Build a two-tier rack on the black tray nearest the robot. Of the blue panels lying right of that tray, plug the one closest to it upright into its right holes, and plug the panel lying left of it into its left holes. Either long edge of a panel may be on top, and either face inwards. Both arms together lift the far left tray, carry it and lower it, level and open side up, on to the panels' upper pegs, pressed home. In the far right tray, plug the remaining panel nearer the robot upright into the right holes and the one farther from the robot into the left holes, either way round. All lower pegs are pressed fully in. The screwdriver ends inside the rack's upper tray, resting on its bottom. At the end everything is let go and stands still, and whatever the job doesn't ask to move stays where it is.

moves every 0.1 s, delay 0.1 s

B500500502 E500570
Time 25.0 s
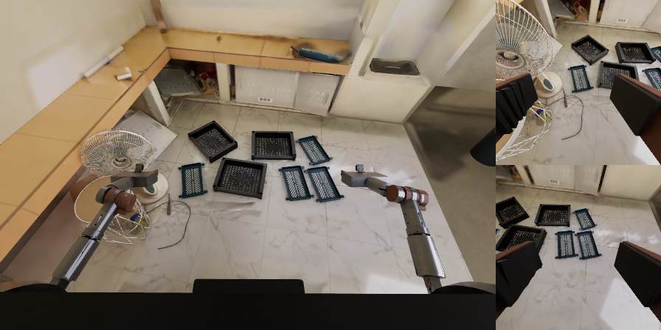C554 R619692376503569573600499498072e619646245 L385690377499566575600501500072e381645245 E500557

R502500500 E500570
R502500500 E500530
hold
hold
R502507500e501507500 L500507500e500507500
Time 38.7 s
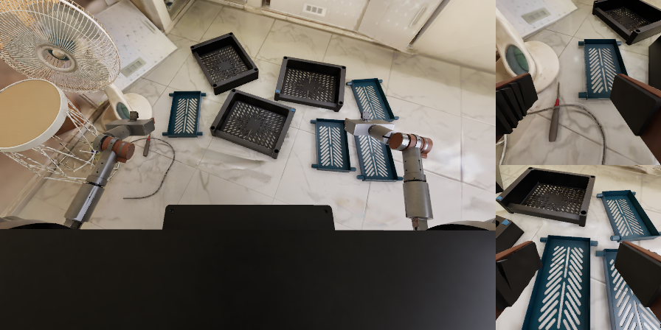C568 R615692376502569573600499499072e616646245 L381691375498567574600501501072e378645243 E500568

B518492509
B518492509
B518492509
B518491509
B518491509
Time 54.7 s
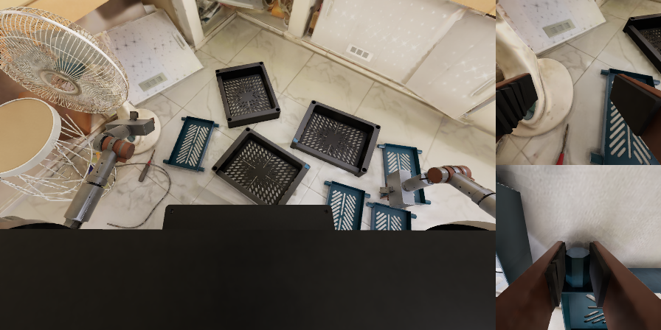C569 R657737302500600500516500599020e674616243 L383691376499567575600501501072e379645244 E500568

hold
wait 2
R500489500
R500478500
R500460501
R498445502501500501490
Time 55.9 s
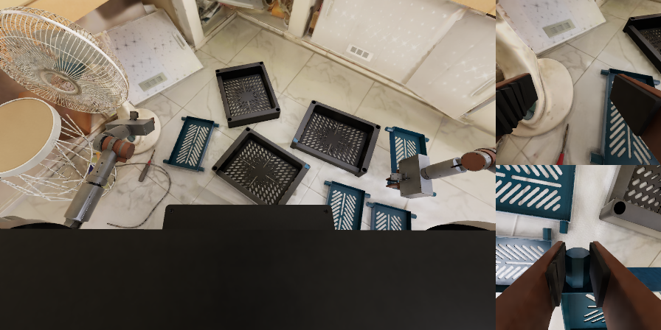C569 R641701310479597510520494598020e689595244 L383691376499567575600501501072e379645244 E500568

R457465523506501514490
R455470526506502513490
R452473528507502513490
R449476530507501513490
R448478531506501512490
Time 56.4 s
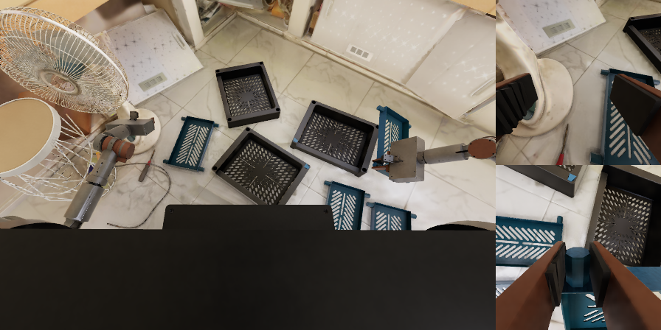C569 R618685323457588522525488596020e687598245 L383691376499567575600501501072e379645244 E500568

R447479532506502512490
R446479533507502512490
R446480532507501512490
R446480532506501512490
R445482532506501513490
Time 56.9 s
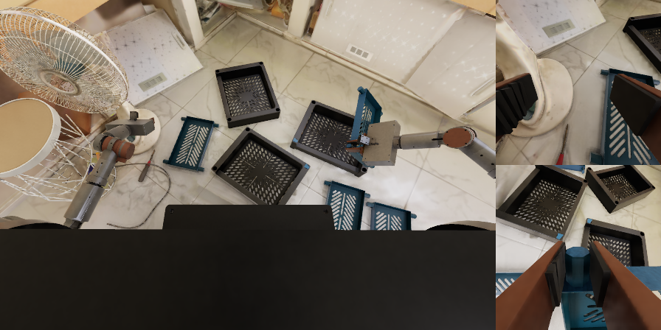C569 R589675339440573532531485594020e675614251 L383691376499567575600501501072e379645244 E500568

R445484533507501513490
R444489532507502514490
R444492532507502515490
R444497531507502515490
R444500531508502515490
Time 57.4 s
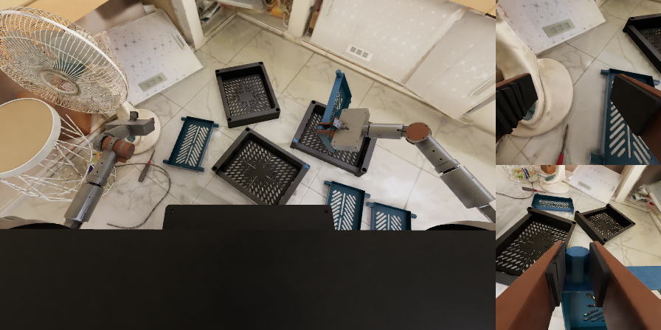C569 R561670356425551542538481591020e652631257 L383691376498567575600501501072e379645244 E500568

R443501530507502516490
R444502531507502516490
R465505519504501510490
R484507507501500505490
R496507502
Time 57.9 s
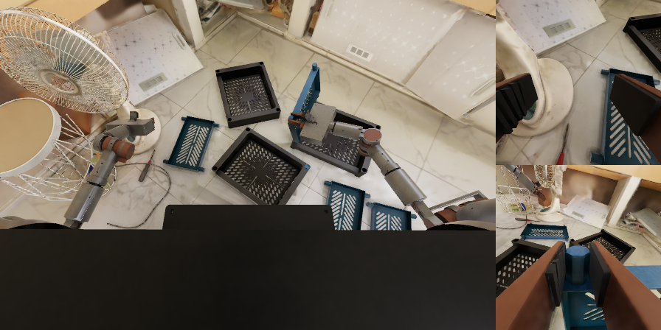C569 R540673367417531547543481588020e627642259 L383691376498567575600501501072e379645244 E500568

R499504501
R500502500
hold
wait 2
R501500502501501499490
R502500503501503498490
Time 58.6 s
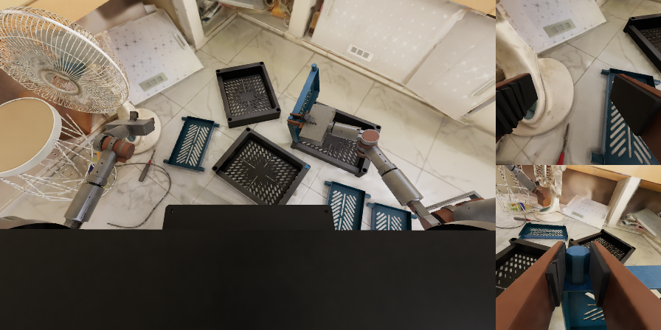C569 R540674367418531548544481588020e626642260 L383691376498567575600501501072e379645244 E500568

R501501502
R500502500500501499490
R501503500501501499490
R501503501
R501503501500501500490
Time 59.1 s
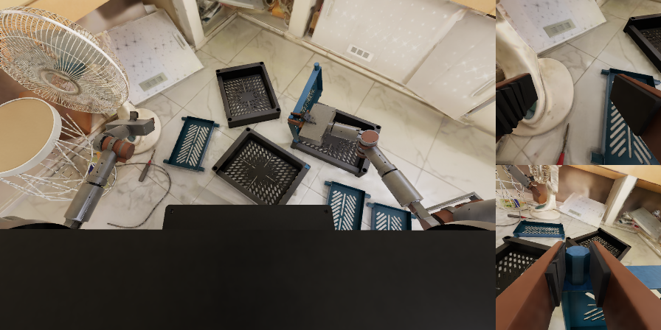C569 R541675368420532550546479586020e625642259 L383691376498567575600501501072e379645244 E500568

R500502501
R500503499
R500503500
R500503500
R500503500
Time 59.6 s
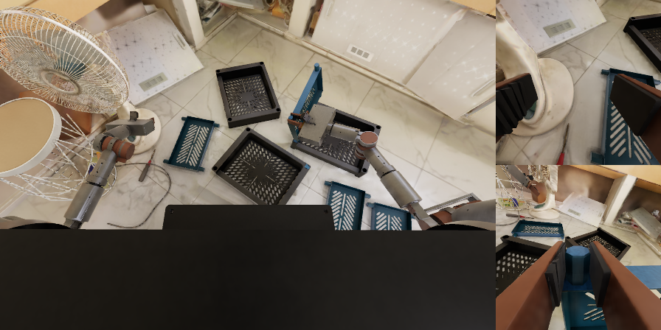C569 R541676368420532551547479586020e625643258 L383691376498567575600501501072e379645244 E500568

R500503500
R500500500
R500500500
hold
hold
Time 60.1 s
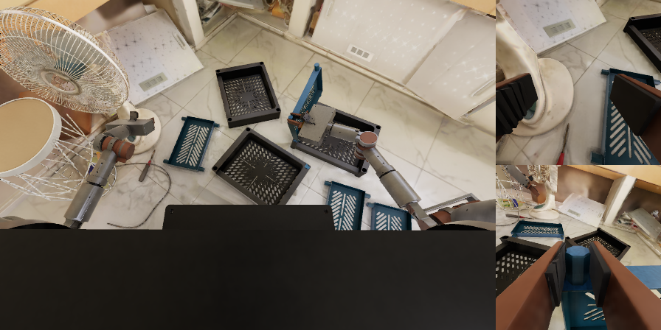C569 R541676368420531551547479586020e624643258 L383691376498567575600501501072e379645244 E500568

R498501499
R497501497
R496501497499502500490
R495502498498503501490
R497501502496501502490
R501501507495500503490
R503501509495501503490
